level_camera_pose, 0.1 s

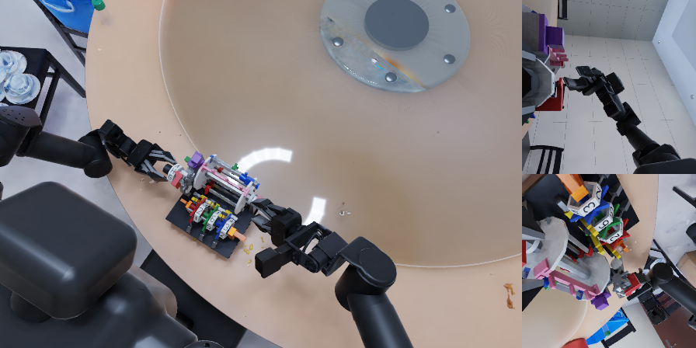R -7 790 154, -67 53 53, -2 -72 69, 39. L -255 834 278, 83 -26 -50, -52 -1 -86, 42. Camera 1010, 0 95 30, 100 0 0
R498698289433553553498428569039 L436709319583474450448499414042

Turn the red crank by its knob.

R504700287434547559508426567040
